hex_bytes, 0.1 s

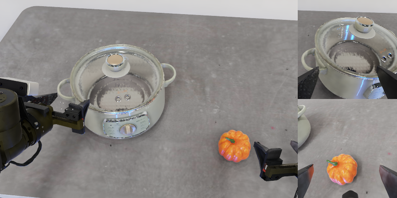R 263 485 255, -26 49 83, 96 24 16, 88. L -169 440 340, 37 42 83, 93 -15 -34, 80. Camera 623, 0 79 62, 100 0 0

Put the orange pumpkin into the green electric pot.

7CE7DB83B7F474978F00087183786C7F27A18451EE
